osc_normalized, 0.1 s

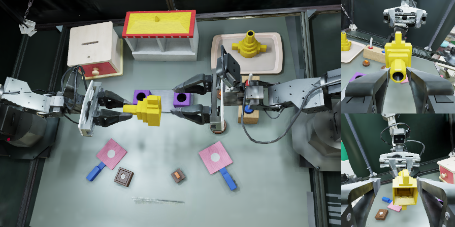R 7 -75 257, -1 100 0, 96 1 -27, 52. L 3 55 200, 2 -99 -14, -96 -6 27, 24. Camera -241 -192 854, 33 20 -92, 7 -98 -18

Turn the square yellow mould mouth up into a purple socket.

[0.000, 0.000, 0.000, 0.000, 0.000, 0.000, -0.59, -0.010, -0.010, 0.000, -0.024, -0.004, -0.006, 0.62]
